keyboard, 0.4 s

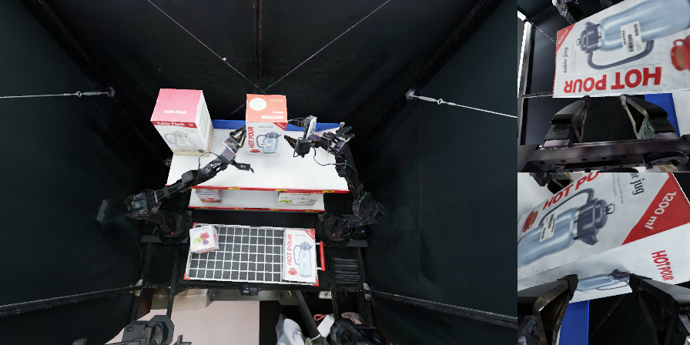R 121 681 499, -80 26 54, 4 -88 48, 54. L -44 690 493, 64 -27 72, 0 94 35, 55. Camera 1286, 2 91 41, 100 -2 0

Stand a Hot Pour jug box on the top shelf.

R> d16 r6 w6 i1 e2 L> a19 r12 w11 q2 l1
